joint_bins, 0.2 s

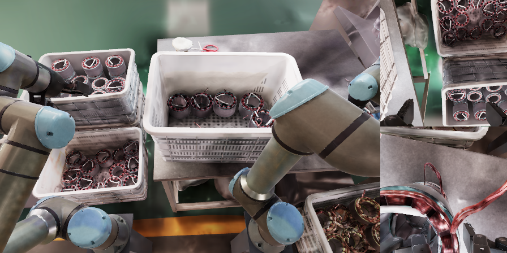R joints 36 -82 102 -111 -90 -66, 419 -662 193, 0 0 -100, -22 98 0, 44. L joints 72 -126 111 -103 -83 -14, 374 362 430, 47 -1 -88, 3 100 0, 88. Camera -124 -23 982, 54 1 -84, -2 -100 -2

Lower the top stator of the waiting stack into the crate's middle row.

128 129 130 125 128 128 129 128 128 128 128 128 128 255
